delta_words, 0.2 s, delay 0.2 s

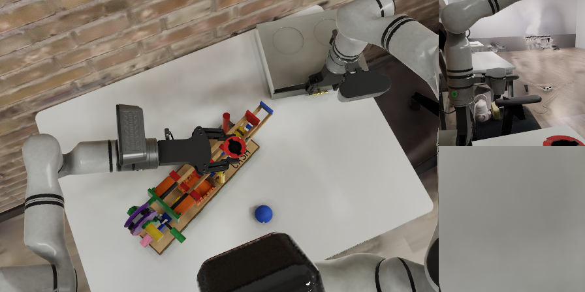R 252 938 415, 1 100 2, -98 2 -18, 55. L 19 762 211, 97 23 12, 12 2 -99, 39. Camera 990, 0 96 27, 100 0 0

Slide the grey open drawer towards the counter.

R down 29 tipaway 0 close 3 L down 1 tipaway 0 close 39
